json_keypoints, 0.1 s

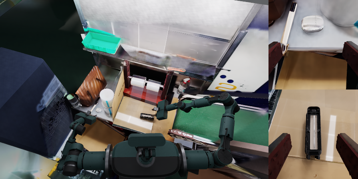R 408 -97 146, 12 63 -76, 98 -18 0, 47. L 418 434 98, 61 -21 -76, -34 -94 -1, 66. Camera -121 33 1369, 53 2 -85, -1 -100 -3
{"right": {"points": [393.8, -173.2, 237.2, 375.6, -91.0, 145.4, 441.0, -103.1, 145.7]}, "left": {"points": [345.5, 459.7, 189.6, 404.0, 393.8, 97.5, 432.9, 474.6, 98.0]}}

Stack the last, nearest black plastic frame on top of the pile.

{"done": true}
